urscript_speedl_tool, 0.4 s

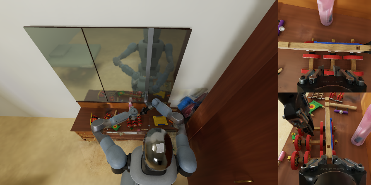R 6 1252 721, -63 77 -8, -14 0 99, 14. L -77 1257 658, -5 97 25, 99 1 16, 24. Camera 1340, 0 75 66, 100 0 0

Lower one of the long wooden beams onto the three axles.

speedl(in_tool([-0.002, 0.001, 0.001, 0.00, 0.00, 0.00]), a=5) # right
rq_move(255) # right
speedl(in_tool([-0.002, -0.167, -0.045, -0.01, 0.00, 0.01]), a=5) # left
rq_move(194) # left
